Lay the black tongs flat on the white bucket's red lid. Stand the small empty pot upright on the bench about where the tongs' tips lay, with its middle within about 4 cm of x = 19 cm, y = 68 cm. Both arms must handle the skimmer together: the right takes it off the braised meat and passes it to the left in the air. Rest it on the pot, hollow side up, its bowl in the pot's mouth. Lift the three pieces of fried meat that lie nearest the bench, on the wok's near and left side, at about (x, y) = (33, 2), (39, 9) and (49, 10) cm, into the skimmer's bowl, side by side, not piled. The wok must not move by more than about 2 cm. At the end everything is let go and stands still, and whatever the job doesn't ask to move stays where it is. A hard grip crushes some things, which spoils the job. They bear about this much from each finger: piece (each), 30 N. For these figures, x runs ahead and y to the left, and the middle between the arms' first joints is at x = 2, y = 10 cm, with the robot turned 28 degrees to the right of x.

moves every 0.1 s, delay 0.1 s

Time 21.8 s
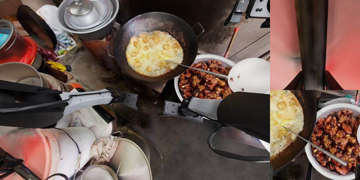C571 R579566326515587548596499473098 L379579210496598479535521591026

L501496501
L501496501
L500496501
L500497501
L500497501
L501498502
L501498502
L501498502
L501498502
L501498501
L501498501
L501498501
L501498501500501501519
L501498501500501501519
L501499501500500500515
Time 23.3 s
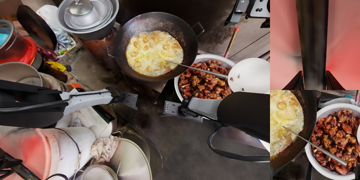C571 R579566326515587548596499473098 L380576210494597477534524591043

L500508501
L498515500504500497500
L497515500504500497500
R514504496501500500500 L498501504501501500500
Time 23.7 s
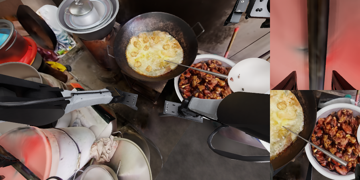C571 R579566326515587548596499473098 L380574211493597475534526590043

R527509491502500500500 L499486509498502503500
R531511490502498499500 L500476511496502505500
R529510491503495499500 L496475524496506505500
R529508492505493499500 L490475537496510506500
